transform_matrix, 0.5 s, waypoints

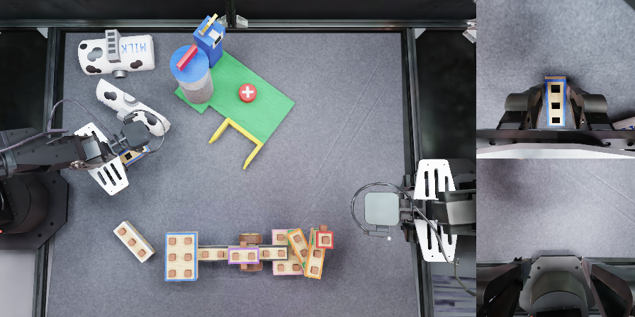R -7 -307 190, 1 2 -100, 100 0 1, 53. L 90 271 14, 0 -2 -100, 84 55 -1, 31. Camera 2 -9 844, 12 0 -99, 0 -100 0
right matrix: 0.001 1.000 0.006 -0.007 1.000 -0.001 0.020 -0.307 0.020 0.006 -1.000 0.190; gripper: 0.053
left matrix: -0.545 0.838 0.002 0.090 0.838 0.545 -0.020 0.271 -0.018 -0.009 -1.000 0.014; gripper: 0.031

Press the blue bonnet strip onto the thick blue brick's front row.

right matrix: 0.003 1.000 0.006 -0.008 1.000 -0.003 0.002 -0.307 0.002 0.006 -1.000 0.188; gripper: 0.054
left matrix: -0.542 0.841 0.008 0.092 0.840 0.542 -0.018 0.271 -0.020 -0.003 -1.000 0.107; gripper: 0.000
